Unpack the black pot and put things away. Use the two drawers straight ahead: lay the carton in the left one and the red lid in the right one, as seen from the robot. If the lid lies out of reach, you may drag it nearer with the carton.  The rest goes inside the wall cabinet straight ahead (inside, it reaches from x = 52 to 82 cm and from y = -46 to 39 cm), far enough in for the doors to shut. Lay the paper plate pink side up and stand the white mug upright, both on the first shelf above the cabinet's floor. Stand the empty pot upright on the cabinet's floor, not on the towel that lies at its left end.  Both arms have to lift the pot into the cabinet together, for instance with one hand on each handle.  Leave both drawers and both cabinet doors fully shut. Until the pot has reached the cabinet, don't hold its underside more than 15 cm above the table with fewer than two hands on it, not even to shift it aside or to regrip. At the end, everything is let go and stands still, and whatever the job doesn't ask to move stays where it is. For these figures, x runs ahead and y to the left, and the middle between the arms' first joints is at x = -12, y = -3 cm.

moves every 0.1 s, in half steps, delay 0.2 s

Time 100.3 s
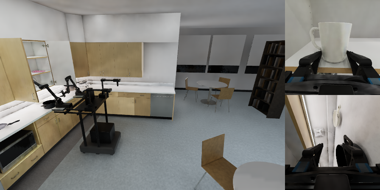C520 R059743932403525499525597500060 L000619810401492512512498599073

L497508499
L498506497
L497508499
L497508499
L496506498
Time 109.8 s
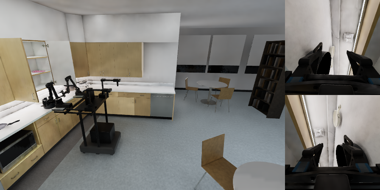C520 R059743932403525499525597500060 L046740829406526522475403505075

R461554528503510515494 L459550484504486517485
R460564531503512515500 L456552481505484518500
R457568533504514517500 L452556479504482521500
R462564530503512515500 L459552477505482518500
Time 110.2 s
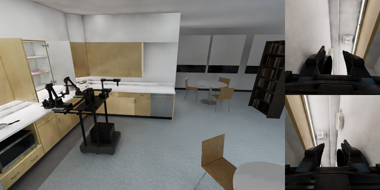C520 R053748934402517503517599499051 L041748829403519517482402504051

R474570512501512516500 L470554491505482518500
R483572497502512518500 L479554502505482518500
R490554488502508513500 L490540507503488515500
R492534469502504506500 L499518527504494509500
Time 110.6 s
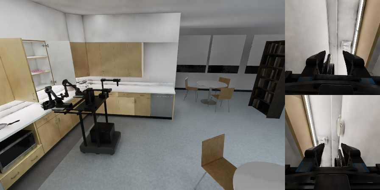C520 R047758939401506512506600500051 L035758827401508507492400501051

R493522464 L498506533503496505500
R494518461498502501500 L498502537
R497516471 L499502527
R498514479 L499500517
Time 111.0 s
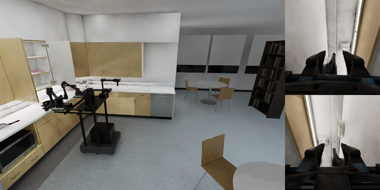C520 R044763935401501515501600501051 L034762831400502503498400500051

R498510482 L499498517
R500512481 L498496518
R499512477 L499500517
R500512478 L498498518
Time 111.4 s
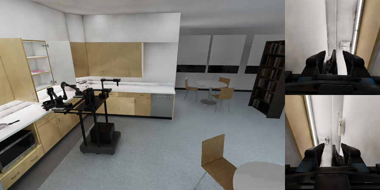C520 R043763931401500515500600500051 L034763835400502503498400500051

R500510481 L499498517
R501512483 L499496517
R500510488 L500496512
R502510492 L499496506
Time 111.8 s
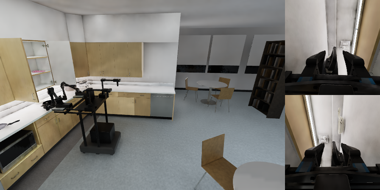C520 R043763928401500515500600500051 L034763838400502503498400500051

R502510496 L499496503
R503510498 L497496499
R505512497 L498496501
R502510496 L497496499
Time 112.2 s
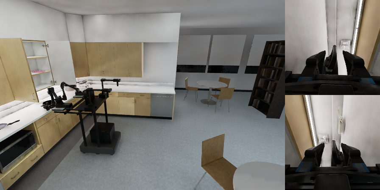C520 R042763927401500515500600500051 L034763839400502503498400500051

R503508498 L499496498
R501504497 L498496501
R502504499
R503504501
L497496499
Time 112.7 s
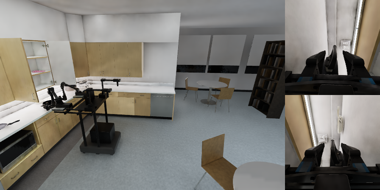C520 R043764927401501515501600500051 L034763839400502503498400500051

L497496499
hold
hold
R501500497502500499460 L498496501500500500460
R500498500500500500460 L500498500500500500460
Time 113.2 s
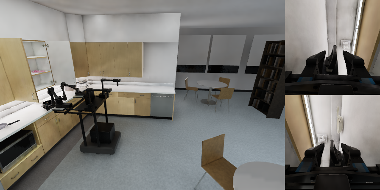C520 R043765927401501515501600500051 L034763839400502503498400500051

R498498501501500502462 L500496500501500502462
R499498503500500500482 L501496502501500502481
R500500500500500500487 L500496500501500502486
R501500502500500500487 L500498500501500502486
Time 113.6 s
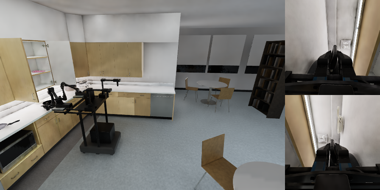C520 R043764926401501515501600501014 L034763839400502503498400500016

R499502503500500500487 L500498500501500502486
hold
hold
hold
hold
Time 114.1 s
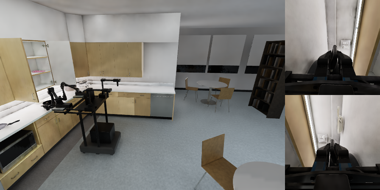C520 R043764926401500515501600501014 L034763839400502503498400501016

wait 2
R500474500 L499474498
R500448500 L499448498
R501420497 L498422497
R497400495 L498408497
R495384489500502507490 L496396491
R497378485500502507490 L495390484
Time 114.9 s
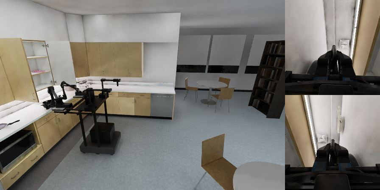C520 R044760926401504515504600501013 L034756839400503504497400501015

R498360479501502509490 L493374478503500505490
R501350476501502509490 L495362477503502505490
R500344474499502510490 L494358473503502505490
R501346473499502510490 L494356473
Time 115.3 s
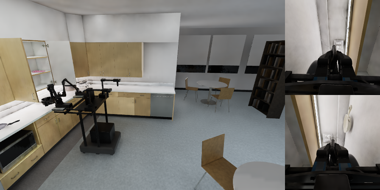C520 R043742924401503515503600501013 L034738837400502504498400501015

R501346473501502509490 L495360474
R502348474501502509490 L496360476503502505490
R503348476501502509490 L498360475503502505490
R505350478500502507490 L498360475503502505490
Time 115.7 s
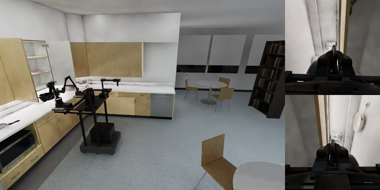C520 R043719919401501516501600501013 L033715832400500505500400501015

R502348477498502508490 L495362474
R496346476498502511490 L492362474505502504490
R483344482498502511490 L481360482505502504490
R476340489498502511490 L469356489504502507490
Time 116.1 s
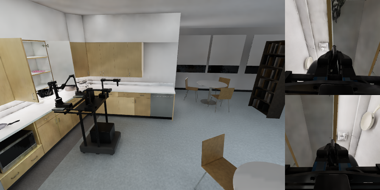C520 R044698915402501517501600503013 L033694828400500506500400501015

R460342500498502511490 L452356500504502507490
R447346506498502511490 L441358505503502505490
R461386506498500511490 L457400507505502504490
R483422507498500511490 L478438507505502504490
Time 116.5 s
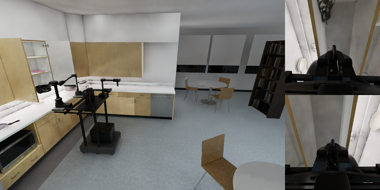C520 R038678913402500518500600503013 L027674826400499506501400501015

R498448504498502511490 L492464505505502504490
R501454502499502510490 L495470503503502505490
R501452502498500511490 L495472503505502504490
R501452504498502511490 L496472505503502505490
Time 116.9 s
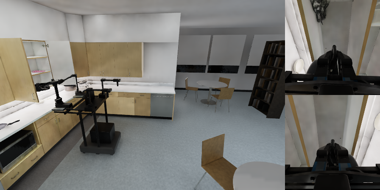C520 R035672913402500518500600503013 L024667827400500507500400501016

R503462501499500510490 L497476502
R503472501500500507490 L498486501
R501482502
R500488500
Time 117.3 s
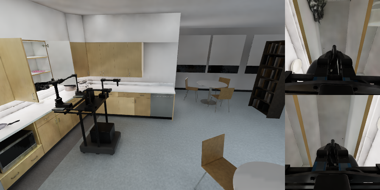C520 R035668914402497518497600503013 L023664827400497507503400500016

R500492500
L500506500
L500506500
hold
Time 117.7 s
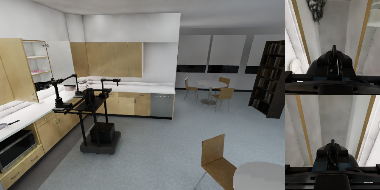C520 R035666914402496518496600503013 L023663827400497507503400499016

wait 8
R472502504 L469504504
R442502510 L442506510
R425514509 L426506511
R416528510 L419506512
R411530511 L415506513
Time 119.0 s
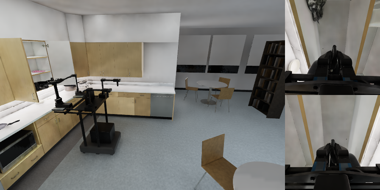C520 R030663915402493518494600503014 L018663828400497507503400499015

R414530511 L419504515
R415530508 L418504513
R413528509 L418500513
R417528509 L422500513
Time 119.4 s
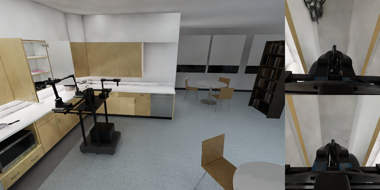C520 R016664917402493518494600503014 L004665830400498507502400499015

R417526509 L422502513
R414526511 L419498512
R417524509 L423494514
R418524511 L423494514
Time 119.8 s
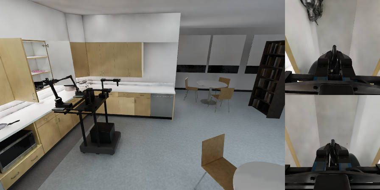C520 R002666918402494518494600503014 L000667831400498507502400499015

R416524510 L421496514
R420522509 L424492516
R418520511 L424490516
R422522508 L429488516
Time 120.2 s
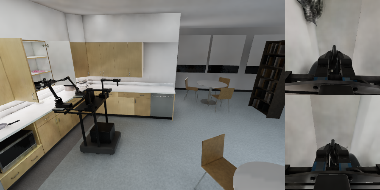C520 R000667920402494518495600503014 L000669833400499507501400500014

R441520508 L448484512505500504490
R454528504 L462490511507502503490
R463530505 L470494513507502503490
R466534503 L473496510507502503490
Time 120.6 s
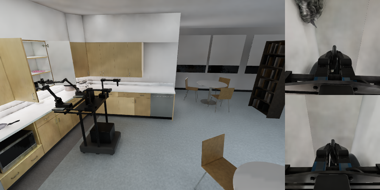C520 R000669922402494519495600504014 L000671835400499506501400502014

R472530504 L478496510507502503490
R479524502 L488484508506502506490
R485520503 L494484506506502506490
R488520500 L497482507506502506490
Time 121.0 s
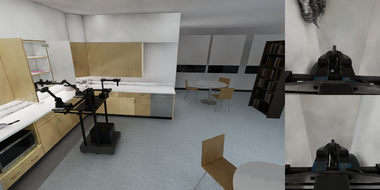C520 R000673922402494519495600504014 L000676835400500506500400501014

R488524500 L498484508505502504490
R489526502 L497484507505502504490
R490526499 L497486507505502504490
R491528501 L497494507
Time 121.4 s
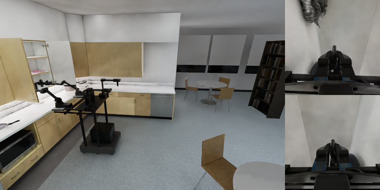C520 R000674923402494519494600504014 L000677836400499506501400501014

R491528501 L499494506
R494526499 L502492506
R494526499 L502494506
R495526496 L502494506
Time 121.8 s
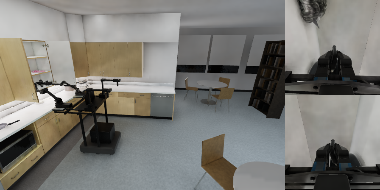C520 R000675923402493519493600503014 L000677836400498506503400501014

R495526496 L502492506
R494528499 L502492506
R496524501 L502494506
R496520498 L502496503
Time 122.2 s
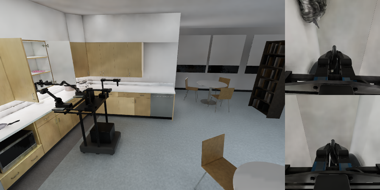C520 R000675923402493519494600502014 L000676836400498506503400501014

R497516495 L501496502
R498516497 L501496502
R498510497 L502498503
R501508497
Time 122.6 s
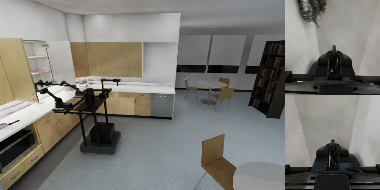C520 R000677924402494519494600501014 L000676836400497507503400500015

R499506496
R499506496
R499504496
R499504496
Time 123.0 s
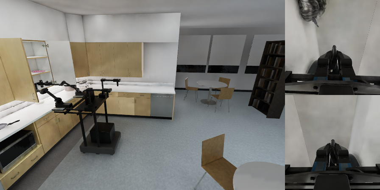C520 R000677924402494519495600502013 L000676836400497507503400499015

R499504496
hold
R499504496
hold
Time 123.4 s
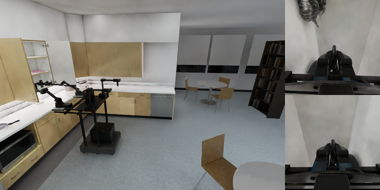C520 R000677924402495519495600503013 L000676836400497507503400499015

R499504496
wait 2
R501504497
hold
R501502497499500498540 L500500500500500500540
R501504497497500499540 L501498502500500500540
R500500500497500499536 L500498500494500502534
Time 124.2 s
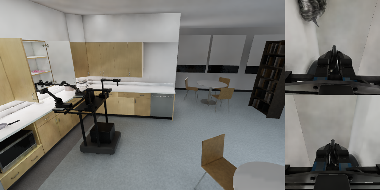C520 R000678924402495519495600503017 L000676836400497507502400497018

R501488509498500501516 L500494500492500503514
R502490513 L500494500494500502500
R500488512 L500494500
R500488512 L501496502
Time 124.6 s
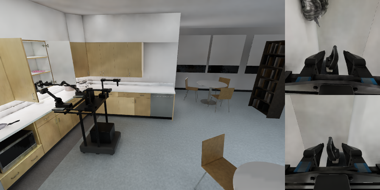C520 R000680921402496518497600502056 L000676836400498507502400497055

R502488511 L500494500
R503486508 L501496502
R502488503 L500494500
R526484502 L518496491500498500500
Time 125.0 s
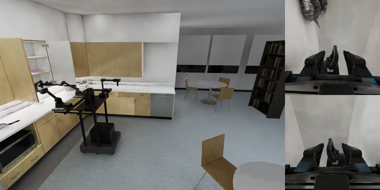C520 R000680923402496518497600502056 L000677836400498507502400498055

R549486501500502500500 L537494483499496498500
R573476505 L554490477496498501500
R584472504508500504500 L562488478492500503500
R588478499509498503500 L570494475489502502500
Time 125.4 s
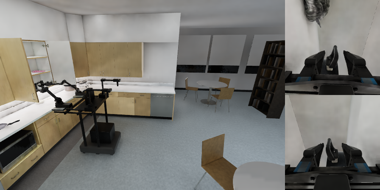C520 R000680924402497519497600499056 L000676835400498506501400495055

R587484498510500501500 L577502478491502501500
R574488497507500500500 L571502480491500501500
R573486498510502501500 L569500478487498502500
R575486498516502502500 L574498478485496503500
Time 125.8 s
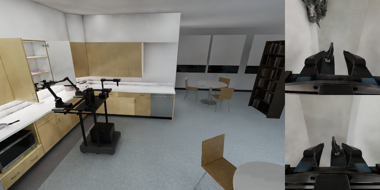C520 R000677925402496519497600502056 L000674831400497507503400496055

R580484498518502502500 L579498474483496504500
R554488495513502501500 L555504485489498502500
R553490496516502502500 L554500488485496503500
R560490497522504500500 L564502484478494503500
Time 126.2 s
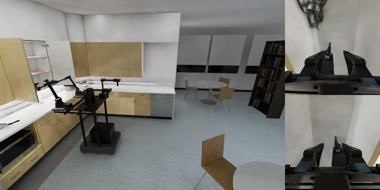C520 R000674926402494520496599510056 L000671826400495505505400504055

R574482499527506501500 L577494478473494506500
R554488495520504501500 L556498487480496506500
R555492497519504500500 L555502485479494504500
R562494500523504499500 L562506481473494503500
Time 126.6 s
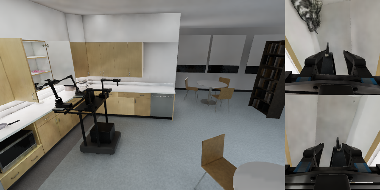C520 R009670928403490522495598521056 L000667823400492503509402515055

R573488502526504500500 L574498478470494505500
R552496499521502498500 L552504485479496504500
R549498499521504498500 L551508486481494503500
R558500500522504497500 L560508482476494504500
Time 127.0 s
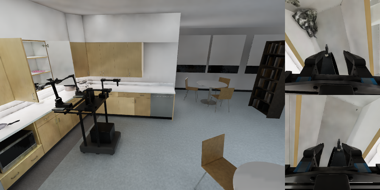C520 R019667929404487524495594534056 L005663819401487501513405529055

R569492503526506500500 L572504479472494504500
R552500502519504500500 L552508485478496503500
R550504503519504497500 L551510483481496503500
R557502506521504496500 L557512477479494504500
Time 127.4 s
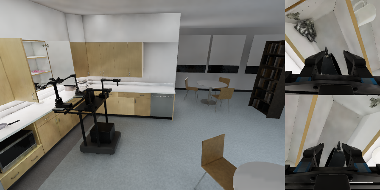C520 R030663931405483525496589546056 L016659815402482500516410541055

R567496511525506498500 L567510475476494506500
R549502509519506497500 L549514480481496503500
R549506516519508497500 L548516478483498504500
R554510520521508496500 L555518474483496507500
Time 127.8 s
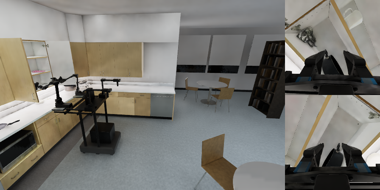C520 R040659932405479525496583556056 L027655811403476499520416551055

R564504525522510497500 L562512464482496509500
R546510520518508495500 L544518469484494505500
R545514521517508493500 L542520465487496506500
R550514525520508494500 L548522464488496508500
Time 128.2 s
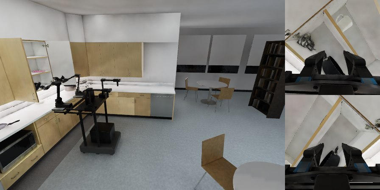C520 R051655936407475526498575566056 L039651807405469501526423558055

R559514531522510493500 L558520457488496510500
R541516523516508495500 L541524468490496507500
R540520524514508493500 L538524468490498507500
R545522528519510492500 L542526463491498508500
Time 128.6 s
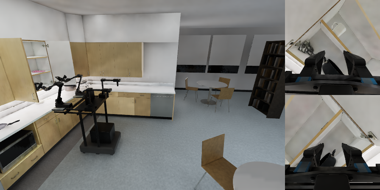C520 R061652941409471528501567574056 L049648801409459501532429563055

R554518534522512493500 L550520453490498511500
R538522528516510492500 L534526464493498507500
R536522529513508491500 L534526464493498504500
R538522532515510490500 L541524461493498507500
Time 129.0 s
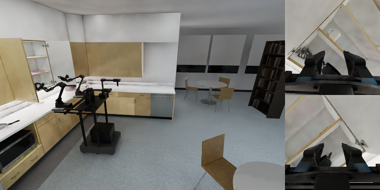C520 R072650946411467530505559580056 L060645794414450502539436565055

R546522541516512492500 L549522451492496510500
R531526532512508492500 L530526461493496504500
R528526532511508491500 L530526461492494503500
R530526535511508491500 L535524458491492504500
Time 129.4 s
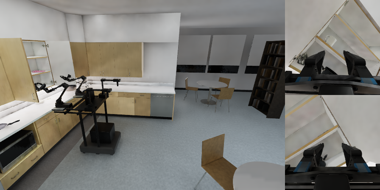C520 R081648951413463532511551586056 L070643787420441503545443568055

R540522543512510492500 L543520445489486505500
R524524537509510492500 L528524455494490502500
R521526536508510490500 L528524455490486499500
R523526535508506490500 L535520451487480499500
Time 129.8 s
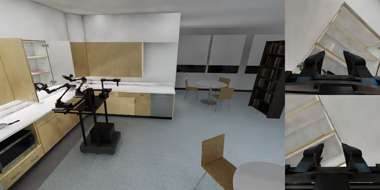C520 R091646957415460534516543589056 L080641781425434504546452575055

R529524543509510492500 L536518443487476499500
R536522551511512491500 L538518441488472496500
R540520550512510492500 L538518441487468494500
R530524545509510492500 L522520450493474493500
